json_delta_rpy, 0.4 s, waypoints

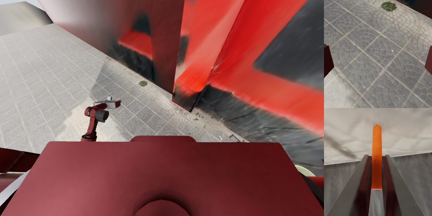R 331 -802 67, 39 -58 -72, 83 55 0, 9. L 566 423 448, 74 2 -67, 2 -100 0, 92. Base. Camera 96 -1 1086, 53 1 -84, 1 -100 -1

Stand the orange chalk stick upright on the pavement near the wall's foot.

{"right": {"position": {"x": -2.0, "y": 0.0, "z": -6.0}, "rotation": {"roll": 0.4, "pitch": 0.3, "yaw": -0.3}, "grip": 0.00}, "left": {"position": {"x": 0.0, "y": -0.4, "z": -0.3}, "rotation": {"roll": -0.1, "pitch": 0.2, "yaw": 0.1}}}
